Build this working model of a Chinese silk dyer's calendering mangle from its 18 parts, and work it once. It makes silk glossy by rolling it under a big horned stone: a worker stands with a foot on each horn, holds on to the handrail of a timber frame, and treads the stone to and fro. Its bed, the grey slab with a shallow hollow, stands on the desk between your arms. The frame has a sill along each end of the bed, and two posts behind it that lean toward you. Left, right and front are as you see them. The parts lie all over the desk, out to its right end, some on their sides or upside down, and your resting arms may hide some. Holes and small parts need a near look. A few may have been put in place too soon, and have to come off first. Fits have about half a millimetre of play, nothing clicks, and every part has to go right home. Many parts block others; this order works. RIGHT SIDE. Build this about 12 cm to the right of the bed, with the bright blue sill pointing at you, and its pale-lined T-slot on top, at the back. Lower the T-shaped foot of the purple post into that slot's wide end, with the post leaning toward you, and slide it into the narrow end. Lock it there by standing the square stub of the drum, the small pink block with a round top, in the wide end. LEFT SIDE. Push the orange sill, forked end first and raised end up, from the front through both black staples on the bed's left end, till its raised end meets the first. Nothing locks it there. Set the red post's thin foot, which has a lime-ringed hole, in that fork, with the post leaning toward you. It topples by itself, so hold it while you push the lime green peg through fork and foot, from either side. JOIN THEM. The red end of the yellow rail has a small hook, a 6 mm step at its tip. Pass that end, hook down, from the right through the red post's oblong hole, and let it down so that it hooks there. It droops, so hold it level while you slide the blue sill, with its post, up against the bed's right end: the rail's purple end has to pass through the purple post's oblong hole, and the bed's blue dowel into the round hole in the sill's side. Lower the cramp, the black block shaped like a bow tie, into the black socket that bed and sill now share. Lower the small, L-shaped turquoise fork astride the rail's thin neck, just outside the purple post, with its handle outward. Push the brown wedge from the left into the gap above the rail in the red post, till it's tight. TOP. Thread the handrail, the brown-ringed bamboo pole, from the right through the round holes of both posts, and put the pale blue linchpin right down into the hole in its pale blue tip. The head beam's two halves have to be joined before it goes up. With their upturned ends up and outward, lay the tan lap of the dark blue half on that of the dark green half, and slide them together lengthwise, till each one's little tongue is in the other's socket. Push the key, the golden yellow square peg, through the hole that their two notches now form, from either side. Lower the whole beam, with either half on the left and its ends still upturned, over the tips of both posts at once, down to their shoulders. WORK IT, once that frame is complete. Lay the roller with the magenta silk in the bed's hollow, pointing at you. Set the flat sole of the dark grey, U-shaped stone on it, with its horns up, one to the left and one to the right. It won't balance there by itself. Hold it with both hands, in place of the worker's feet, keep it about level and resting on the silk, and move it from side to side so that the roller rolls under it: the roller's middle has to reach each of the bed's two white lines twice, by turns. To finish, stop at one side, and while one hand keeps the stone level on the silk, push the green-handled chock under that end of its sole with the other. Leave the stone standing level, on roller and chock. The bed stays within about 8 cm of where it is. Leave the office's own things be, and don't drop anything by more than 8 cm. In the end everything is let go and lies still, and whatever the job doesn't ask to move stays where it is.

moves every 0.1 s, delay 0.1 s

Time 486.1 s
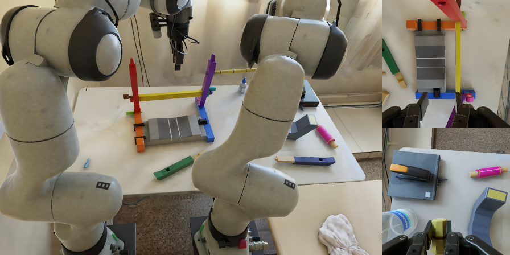C548 R625663492525597502518497402023e560574381 L499651466500600500481500598044e449567358

R490495494
R488496492
R486496491
R484496490
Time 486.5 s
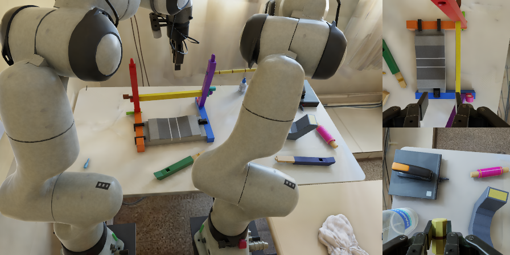C548 R624663492525597502519497402023e560574382 L499651466500600500481500598044e449567358

R483496489
R482495487
R483495487
R483494486
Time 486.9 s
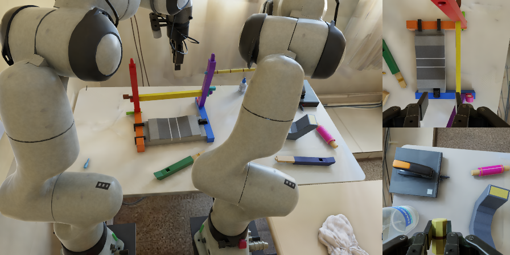C548 R622663493525597502520497402023e560574381 L499651466500600500481500598044e449567358

R483494486
R482494485
R481495485
R481495485
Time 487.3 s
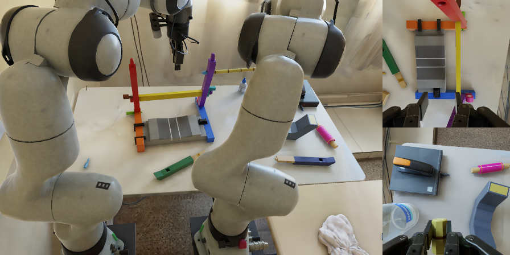C548 R619663492525597502519497402023e559573381 L499651466500600500481500598044e449567358

R483495486
R483494486
R483494485
R483495485
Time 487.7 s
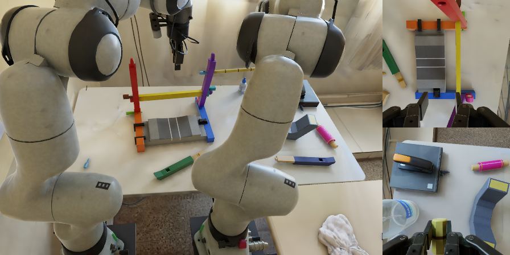C548 R617663492525597502519497402023e558572380 L499651466500600500481500598044e449567358

R482495485
R482495485
R484495485
R484495485
